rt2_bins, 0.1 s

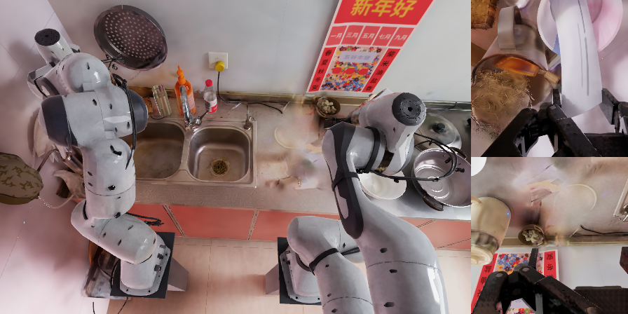R 347 -365 405, 49 -1 -87, 0 100 -1, 88. L 597 656 254, 26 28 -92, -66 75 5, 47. Camera -177 -23 1112, 49 0 -87, 4 -100 2

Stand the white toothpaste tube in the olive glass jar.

0 128 128 128 128 128 128 0 128 128 133 131 126 128 235
